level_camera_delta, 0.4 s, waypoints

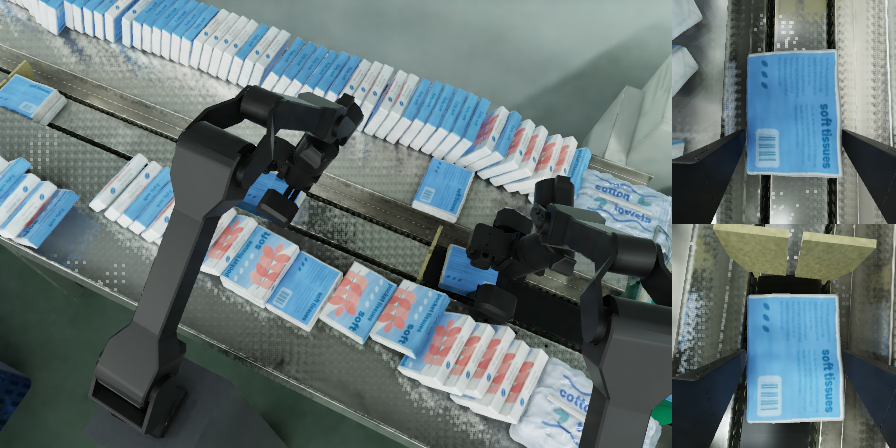R 249 838 357, -37 92 16, 34 -2 94, 86. L -96 816 504, -40 91 9, 41 9 91, 86. Camera 864, 0 88 48, 100 0 0

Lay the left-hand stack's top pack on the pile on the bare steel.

R500503499500500500499 L500504500
